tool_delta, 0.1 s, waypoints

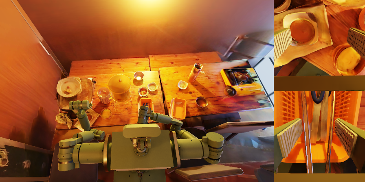R 82 1293 489, 11 97 24, 99 -12 5, 53. L -440 1224 489, -3 96 27, 73 -16 66, 85. Camera 1366, 0 87 49, 100 1 0

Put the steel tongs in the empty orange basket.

R501500499500500500503
